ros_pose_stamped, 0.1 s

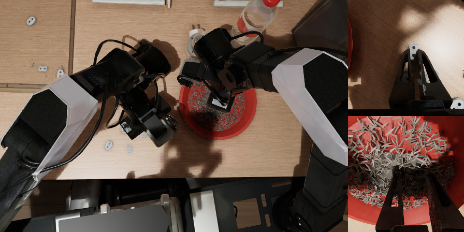R 274 -207 15, 0 1 -100, 88 -48 0, 27. L 194 -58 19, -56 -33 -76, -50 87 -1, 8. Camera 149 -19 850, 10 -9 -99, -14 -99 8
right_pose: {position: {x: 0.2745, y: -0.2068, z: 0.0153}, orientation: {x: -0.860, y: -0.510, z: -0.003, w: 0.002}}
right_gripper: {position: 0.0270}
left_pose: {position: {x: 0.1943, y: -0.0576, z: 0.0187}, orientation: {x: 0.238, y: -0.906, z: 0.094, w: 0.336}}
left_gripper: {position: 0.0083}

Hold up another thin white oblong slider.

right_pose: {position: {x: 0.2741, y: -0.2066, z: 0.0154}, orientation: {x: -0.860, y: -0.510, z: -0.003, w: 0.003}}
right_gripper: {position: 0.0225}
left_gripper: {position: 0.0034}
